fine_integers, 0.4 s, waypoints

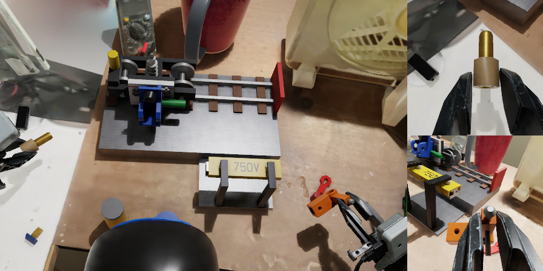R 188 -293 125, 88 47 -12, 48 -85 20, 12. L 308 233 70, 53 -52 -67, -77 -63 -12, 22. Camera -3 -2 716, 46 -10 -88, -5 -99 9
18794,-29306,12473,-20902,-7485,-19427,1188,30789,23289,6999,23780,-12061,11237,2196

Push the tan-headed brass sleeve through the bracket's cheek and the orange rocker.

23392,-27620,15290,-16905,-10557,-21853,0,34791,15302,8862,19318,-17421,11147,0
